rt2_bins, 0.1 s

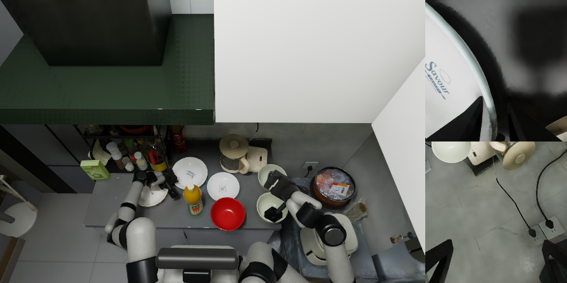R 279 -258 489, 77 5 -64, 31 84 43, 89. L 495 189 21, 25 -36 -90, -47 77 -44, 24. Camera -108 -43 1290, 56 2 -83, 1 -100 -2

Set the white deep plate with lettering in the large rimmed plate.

0 128 128 128 128 128 128 2 128 128 128 116 121 129 222
